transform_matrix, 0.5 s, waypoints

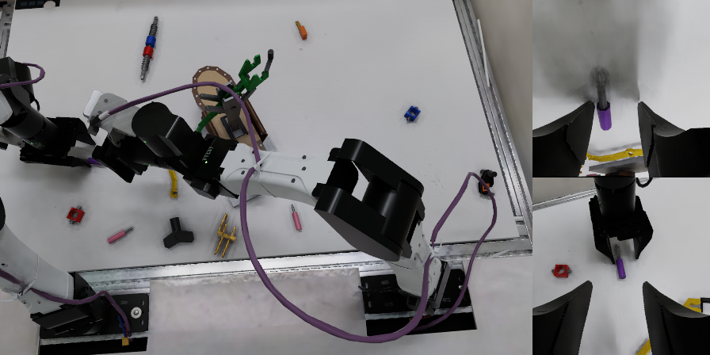R 282 240 150, 36 90 -25, 93 -37 0, 54. L 333 347 18, 5 -2 -100, 99 -17 5, 47. Camera -30 -28 804, 33 -1 -94, -7 -100 -1
right matrix: 0.094 0.929 0.357 0.282 0.227 -0.369 0.901 0.240 0.969 -0.003 -0.246 0.150; gripper: 0.054
left matrix: 0.166 0.985 0.046 0.333 0.986 -0.165 -0.020 0.347 -0.012 0.049 -0.999 0.018; gripper: 0.047

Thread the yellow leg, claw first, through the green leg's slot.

right matrix: 0.094 0.929 0.358 0.282 0.226 -0.370 0.901 0.240 0.970 -0.004 -0.245 0.150
left matrix: 0.188 0.982 -0.009 0.321 0.981 -0.188 -0.051 0.340 -0.052 0.000 -0.999 0.015; gripper: 0.048
